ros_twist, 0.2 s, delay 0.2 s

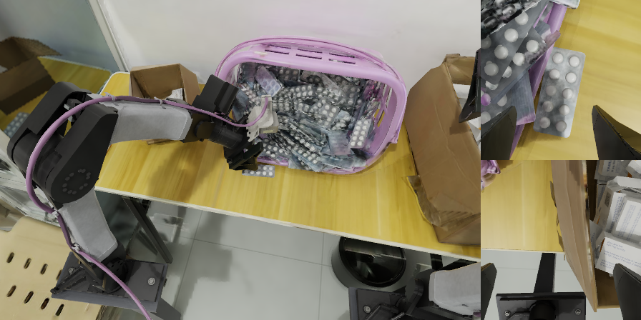R 276 -359 313, 47 -2 -88, -3 -100 0, 87. L 313 39 65, 17 -74 -65, -97 -22 0, 57. Camera -121 17 716, 54 7 -84, 12 -99 0

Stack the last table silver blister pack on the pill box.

right_twist: {linear: {x: 0.000, y: 0.000, z: 0.000}, angular: {x: 0.00, y: 0.00, z: 0.00}}
right_gripper: {position: 0.087}
left_twist: {linear: {x: 0.003, y: 0.001, z: -0.001}, angular: {x: 0.00, y: 0.00, z: 0.00}}
left_gripper: {position: 0.056}
